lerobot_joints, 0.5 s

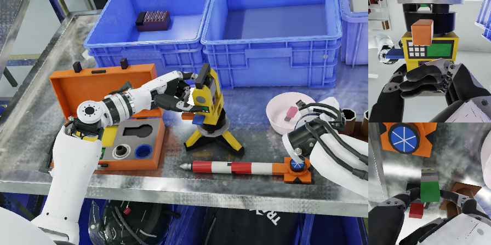R joints -87 -50 93 -103 28 37 60, 523 -291 55, 4 -37 -93, 99 11 0, 23, tips 14 102 190, 12 156 200, -3 112 149, -21 118 147, -39 122 154. L joints -54 2 -15 -57 -2 19 -46, 601 -41 145, -22 -96 15, 97 -22 0, 66, tips 73 91 183, 65 181 187, 66 116 142, 83 113 134, 100 129 128. Camera 3 -176 721, 66 21 -72, 10 -98 -19
{"right_j1.pos": -87.1, "right_j2.pos": -49.6, "right_j3.pos": 93.3, "right_j4.pos": -102.6, "right_j5.pos": 27.7, "right_j6.pos": 37.2, "right_j7.pos": 59.9, "right_grip.pos": 23, "right_thumb_x.pos": 13.8, "right_thumb_y.pos": 102.2, "right_thumb_z.pos": 190.5, "right_index_x.pos": 12.0, "right_index_y.pos": 155.7, "right_index_z.pos": 199.9, "right_middle_x.pos": -3.2, "right_middle_y.pos": 112.5, "right_middle_z.pos": 148.6, "right_ring_x.pos": -20.8, "right_ring_y.pos": 117.6, "right_ring_z.pos": 146.8, "right_little_x.pos": -39.5, "right_little_y.pos": 122.3, "right_little_z.pos": 153.6, "left_j1.pos": -53.5, "left_j2.pos": 1.9, "left_j3.pos": -15.5, "left_j4.pos": -57.0, "left_j5.pos": -2.4, "left_j6.pos": 18.7, "left_j7.pos": -45.5, "left_grip.pos": 69, "left_thumb_x.pos": 73.1, "left_thumb_y.pos": 91.2, "left_thumb_z.pos": 182.8, "left_index_x.pos": 65.0, "left_index_y.pos": 181.3, "left_index_z.pos": 187.0, "left_middle_x.pos": 65.7, "left_middle_y.pos": 116.3, "left_middle_z.pos": 142.4, "left_ring_x.pos": 82.9, "left_ring_y.pos": 113.2, "left_ring_z.pos": 133.9, "left_little_x.pos": 99.6, "left_little_y.pos": 129.2, "left_little_z.pos": 127.5}

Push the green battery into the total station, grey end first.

{"right_j1.pos": -82.6, "right_j2.pos": -52.1, "right_j3.pos": 77.7, "right_j4.pos": -97.4, "right_j5.pos": 8.2, "right_j6.pos": 38.3, "right_j7.pos": 51.1, "right_grip.pos": 0, "right_thumb_x.pos": 13.8, "right_thumb_y.pos": 102.1, "right_thumb_z.pos": 190.5, "right_index_x.pos": 12.0, "right_index_y.pos": 155.7, "right_index_z.pos": 200.0, "right_middle_x.pos": -3.2, "right_middle_y.pos": 112.5, "right_middle_z.pos": 148.6, "right_ring_x.pos": -20.8, "right_ring_y.pos": 117.6, "right_ring_z.pos": 146.8, "right_little_x.pos": -39.5, "right_little_y.pos": 122.3, "right_little_z.pos": 153.6, "left_j1.pos": -53.5, "left_j2.pos": 1.9, "left_j3.pos": -15.5, "left_j4.pos": -57.0, "left_j5.pos": -2.4, "left_j6.pos": 18.7, "left_j7.pos": -45.5, "left_grip.pos": 21, "left_thumb_x.pos": 73.1, "left_thumb_y.pos": 91.2, "left_thumb_z.pos": 182.8, "left_index_x.pos": 65.1, "left_index_y.pos": 181.3, "left_index_z.pos": 187.0, "left_middle_x.pos": 65.7, "left_middle_y.pos": 116.3, "left_middle_z.pos": 142.4, "left_ring_x.pos": 82.9, "left_ring_y.pos": 113.2, "left_ring_z.pos": 133.9, "left_little_x.pos": 99.6, "left_little_y.pos": 129.2, "left_little_z.pos": 127.5}
